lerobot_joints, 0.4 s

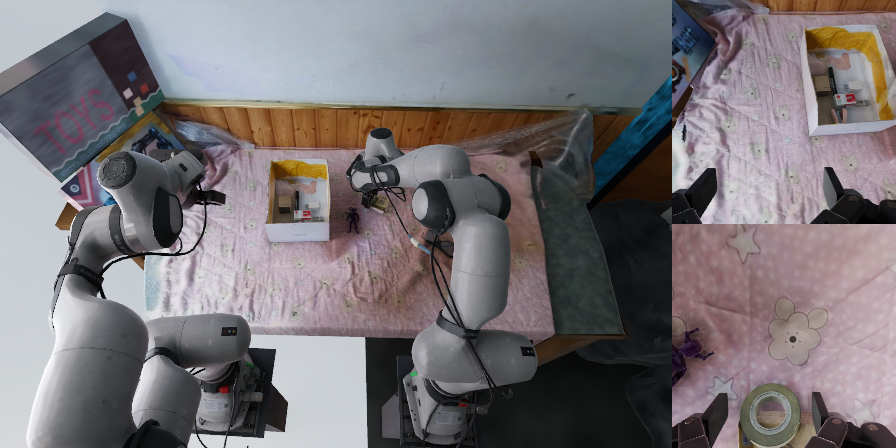R joints 2 48 16 -91 -17 136 -40, 666 -121 23, 0 1 -100, 90 -43 -1, 72. L joints 7 -63 5 -162 -3 127 10, 351 356 398, 47 -3 -88, 0 -100 4, 89. Camera -194 -16 1157, 55 2 -84, 5 -100 1
{"right_j1.pos": 2.0, "right_j2.pos": 47.6, "right_j3.pos": 15.9, "right_j4.pos": -91.2, "right_j5.pos": -16.6, "right_j6.pos": 136.0, "right_j7.pos": -40.1, "right_grip.pos": 81, "left_j1.pos": 7.3, "left_j2.pos": -62.6, "left_j3.pos": 4.6, "left_j4.pos": -162.4, "left_j5.pos": -3.0, "left_j6.pos": 127.0, "left_j7.pos": 10.2, "left_grip.pos": 100}

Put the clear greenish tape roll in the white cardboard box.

{"right_j1.pos": 2.1, "right_j2.pos": 48.0, "right_j3.pos": 15.6, "right_j4.pos": -91.1, "right_j5.pos": -16.8, "right_j6.pos": 136.6, "right_j7.pos": -39.9, "right_grip.pos": 82, "left_j1.pos": 7.3, "left_j2.pos": -62.6, "left_j3.pos": 4.6, "left_j4.pos": -162.4, "left_j5.pos": -3.0, "left_j6.pos": 127.0, "left_j7.pos": 10.2, "left_grip.pos": 100}
